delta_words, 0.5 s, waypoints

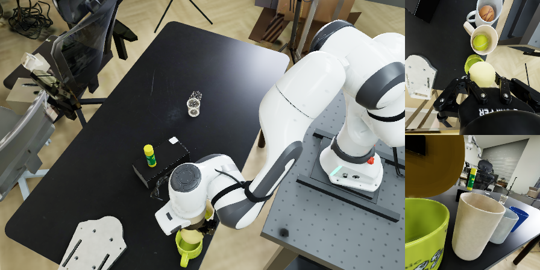R -30 992 307, 2 100 -2, 98 -2 -20, 64. Camera 1156, 0 83 55, 100 0 0

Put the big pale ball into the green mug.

R left 13 down 10 near 4 tipaway 2 cw 1 tipleft 1 close 40
